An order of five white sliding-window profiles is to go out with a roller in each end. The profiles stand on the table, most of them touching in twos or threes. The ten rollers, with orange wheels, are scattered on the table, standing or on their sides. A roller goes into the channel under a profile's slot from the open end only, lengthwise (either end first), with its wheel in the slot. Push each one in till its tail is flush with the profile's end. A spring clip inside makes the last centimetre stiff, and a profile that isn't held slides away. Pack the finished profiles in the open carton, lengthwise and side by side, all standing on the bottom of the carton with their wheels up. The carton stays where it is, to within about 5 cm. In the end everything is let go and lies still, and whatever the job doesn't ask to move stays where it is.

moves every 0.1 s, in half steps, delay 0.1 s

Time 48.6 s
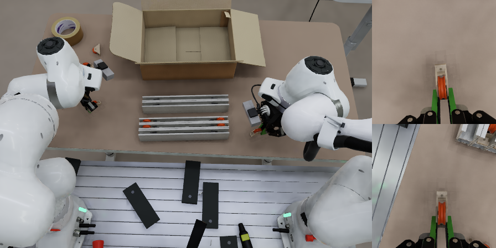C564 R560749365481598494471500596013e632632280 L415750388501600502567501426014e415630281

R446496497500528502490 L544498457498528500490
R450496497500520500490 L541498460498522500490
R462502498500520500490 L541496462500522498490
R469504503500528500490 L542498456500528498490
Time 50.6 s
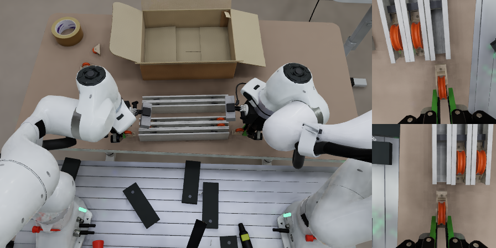C564 R547749364480598499498500600013e626629284 L443749363502600500502500400014e401637261

hold
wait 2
R494502499 L506502499
R488502500 L512500500
R486502500502498500490 L514500500
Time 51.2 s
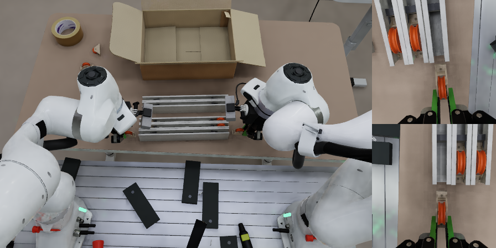C564 R547749364480598499498500600013e626629284 L444749363502600500501500400014e401637261

R487502502 L510498502
R492502501 L506500501
R494502501 L504500501
R492502501 L504500501
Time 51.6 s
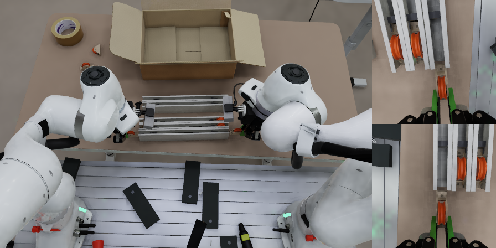C564 R545749364480598500497500600013e625628285 L446749363503600500501500400014e401637262

R492500501 L504500501e511506494
R492502499 L506500501e511506494
R492502501 L506500501
R492502501 L506498499
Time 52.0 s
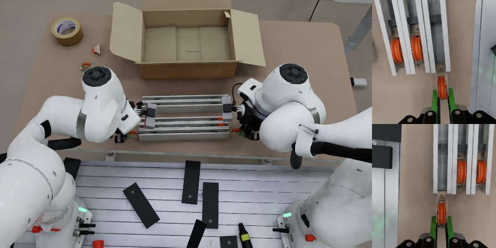C564 R544749364480598500497500600013e625628286 L447749363503600501501501400014e403637261

R488502500 L511500498
R484504499 L514502498
R484504501 L514502500
R486504502 L510500502
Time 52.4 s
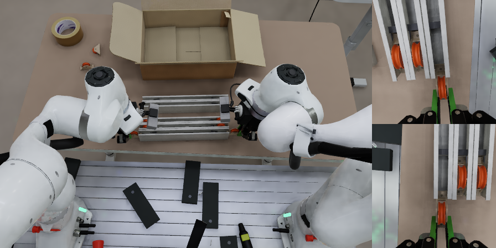C564 R542749364480598500497500600013e624627287 L449749363502600500501500400014e403637262

R490502500 L508500501
R488502500 L510500502e513504496
R484502499 L514502500e514504498
R482502501 L516500501
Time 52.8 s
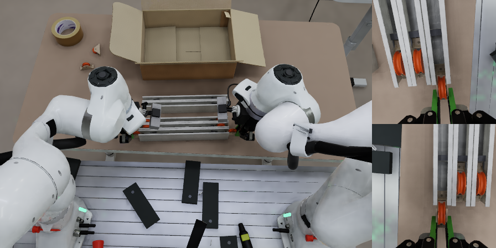C564 R540750364480598500497500600013e622627288 L451750363503600501501501400014e404636263

R482502501 L516500499
R482502501 L516500501
R482500501 L516500501
R486500500 L510500502
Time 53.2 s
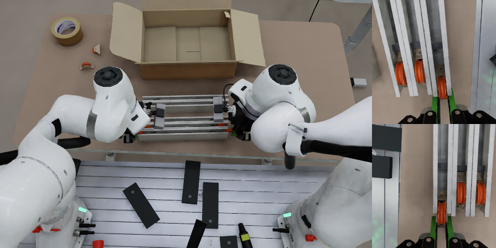C564 R538750364480598500497500600013e620626290 L454750363503600500501500400014e406636264

R492500501 L506500501
R494502499
R496502499
R496502501
R496500501
R496500501
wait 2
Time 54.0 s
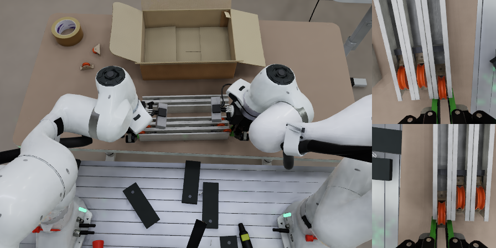C564 R537750364480598500497500600013e620626291 L455750363502600500501500400014e406636264

hold
hold
hold
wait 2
R500500500500500500514 L500500500500500498514
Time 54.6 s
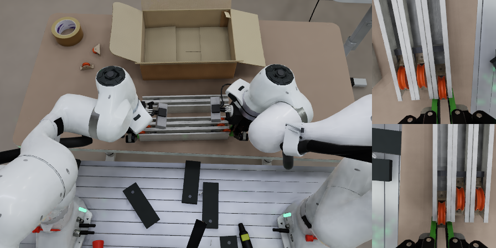C564 R536750364480598500498499600013e619626291 L455750363502600500501500400014e406636264

R500500500500500500512 L498500500500500498511
R508504499500500502512 L490500498501500496511
R516506499499502506500 L482502499501500494500
R523506498499502508500 L478502498501500492500
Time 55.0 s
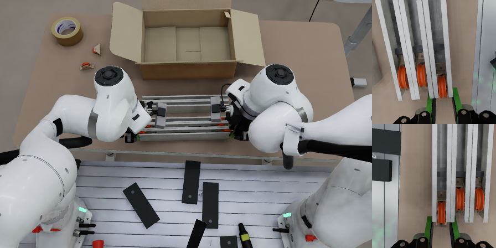C564 R537750364479598500498500600025e620626291 L454750363504600500501500400025e406636264

R525504498501500508500 L478502496499502492500
R521506497501500508500 L480500497499502492500
R520508499501500508500 L480502499499500492500
R514506498 L486502498501500494500
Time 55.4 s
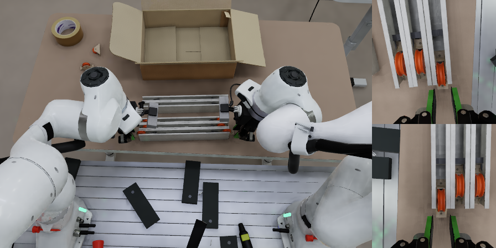C564 R540751364474597500499500600025e624627289 L450750363510600500501500400025e403637262

R508502499 L492500499e503512484
R504502499 L496500497e507510485
R504502499500500500482 L496502497500500500482
R502504498500500500482 L498502498500500500482
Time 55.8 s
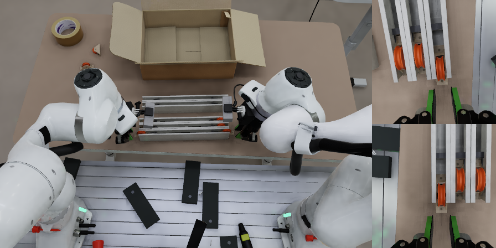C564 R542751364472596500499499600024e625628288 L449751363512599501501500400023e403638261

R494502499500500500485 L508500499500502500486
R486502498500500500495 L514500498
R480502499 L520500499
R482502501 L516502501
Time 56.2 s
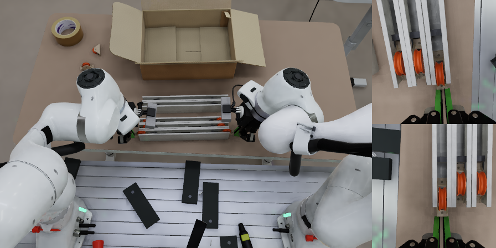C564 R540752364472596500499499600007e624627289 L451751363512599500500500400007e404637261

R484502501 L516502501e514502500
R486500500 L514500500e514504498
R486500498 L512500500
R482498499 L516496499
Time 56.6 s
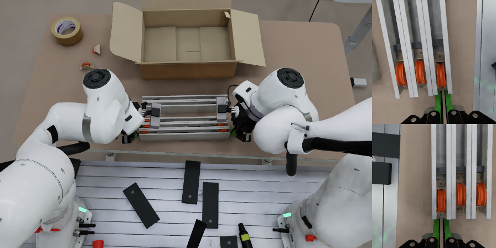C564 R537752364473596500499500600007e622626292 L454751363511599501501500400007e406637262

R478500498 L521498497
R488500500 L513498498
R490498498 L510498500
R490496498 L511496498
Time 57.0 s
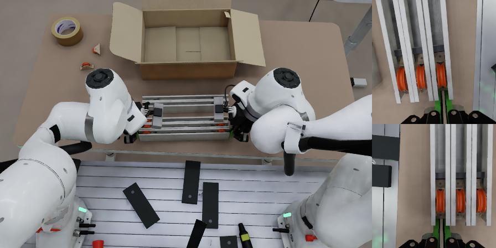C564 R536752364473596500499500600007e621626293 L455751363511599500501500400007e407637263

R490496498 L511496498
R490496498 L511496498
R490498498 L511496498
R490496498 L511496498
R490496498 L511496498
R506494499 L496492499500500498540
R520492499 L482486499500500498540
R542482513501500506540 L480458497500500500540
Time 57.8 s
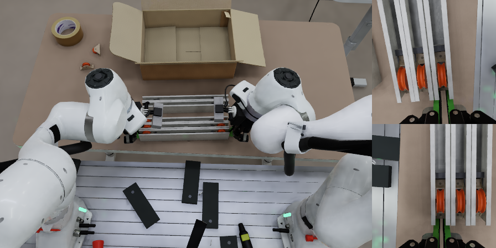C564 R536752364473596500499500600007e622626292 L455751364512599501501501400015e406637262

R558476528500498510540 L485436495500500502540
R541480523498498510540 L497446495500500500540
R534488528499498508540 L516468499498500500540
R535492543500498510540 L534482502498500502537
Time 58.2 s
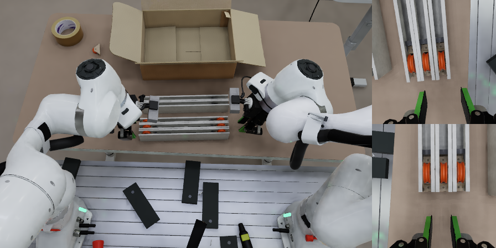C564 R544747369466594500499500600032e629629287 L453741363512599501501501400054e404642256

R539492545500500510540 L542478503500500502527
R538492539498500510540 L546488504500500502518
R530492536498498510533 L554498505500500502508
R535492543498498512524 L568498508
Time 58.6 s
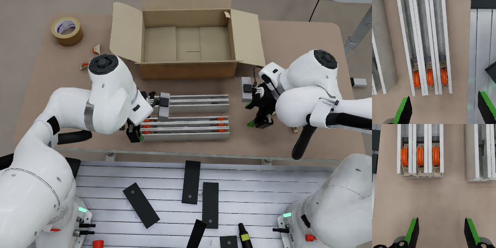C564 R551745377460592501500499600068e631630288 L463738364511599501501501400087e406639259

R521496522499498506515 L567496511
R504500503500498502507 L563498511
R497504493 L562498507
L563498509
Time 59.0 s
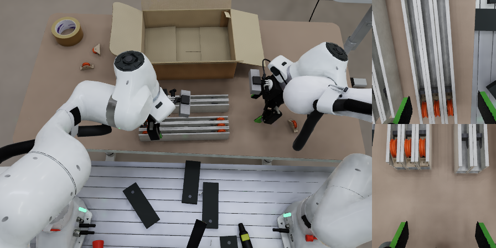C564 R555745382456590500499500600088e633631290 L477737365511599500501500400086e411635267

L563496511
L563498509
L563496509
L561498508
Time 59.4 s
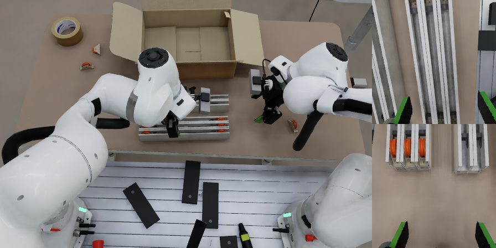C564 R555745382456590500499500600088e633631290 L491737367511599500501500400086e416633275

L559498508e518486552
L533500508e510490538
L525500506
L523500506
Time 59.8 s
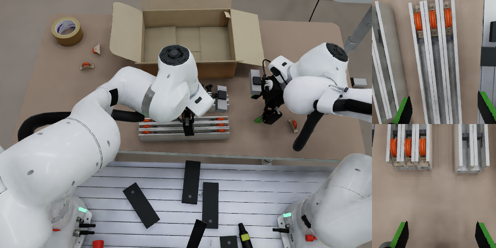C564 R555745381456590500499500600088e633631290 L501736368511599500501500400086e419630283

L530498503
L523500506
L515500505
L514502502
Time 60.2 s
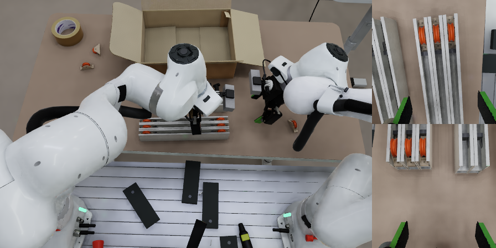C564 R555745381456590500499500600088e633631290 L507736369511599500501500400086e422630287

L512500502
L511500504
L511500506
L508502503
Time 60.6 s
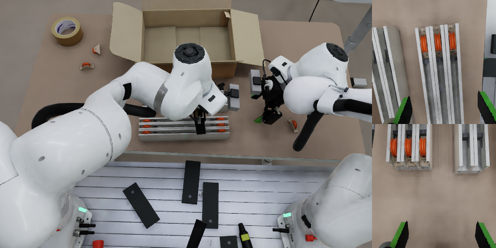C564 R555745381456590500499500600088e633631290 L510736369511599500501500400086e423630289

hold
hold
hold
L496500501
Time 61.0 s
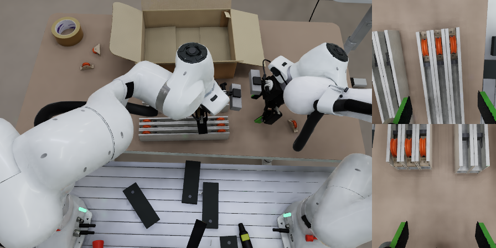C564 R555745381456590500499500600088e633631290 L511736369511599500501500400086e423630290

hold
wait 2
L471514501499500504500
L445528501499500508500
L445528499501502506500
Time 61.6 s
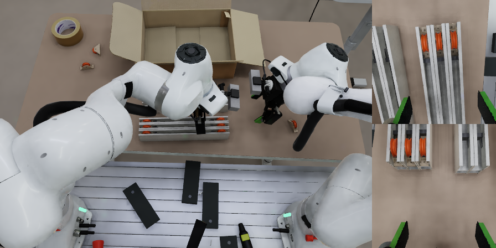C564 R555745381456590500499500600088e633631290 L507738369509600500501500400086e423630289

L454526498501502504500
L450532497501500504500
L459526501
L486532502
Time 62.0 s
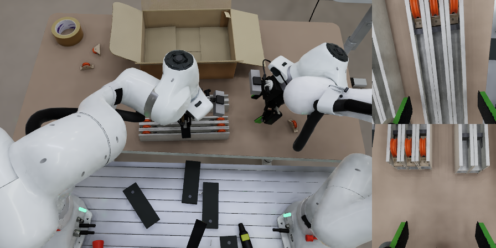C564 R555745381456590500499500600088e633631290 L496744369505600500501500400086e422630287

L502540498
L498544502
L499526504
L504508501500500500460
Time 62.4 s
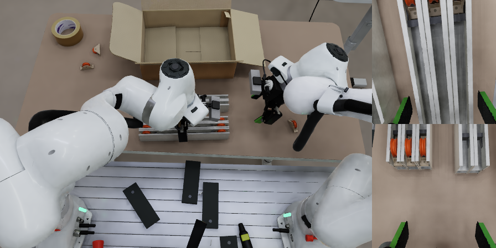C564 R555745381456590500499500600088e633631290 L495751369505600500501500400086e423630290

L502504498500500500460e498498510
L502502502500500500460e496496510
L500500502500500500460
L500500500500500500460
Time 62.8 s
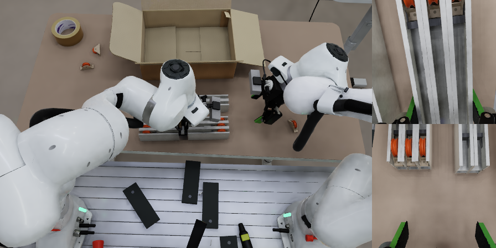C564 R555745381456590500499500600088e633631290 L495752369505600500501500400064e423630291

L500502500500500500460
L500480502500500500460
L500458502
L502432513
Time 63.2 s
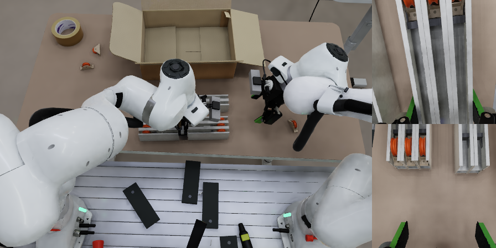C564 R555745381456590500499500600088e633631290 L495750369505600500501500400064e422630291

L506420521
L502428525
L502430527
L502430525
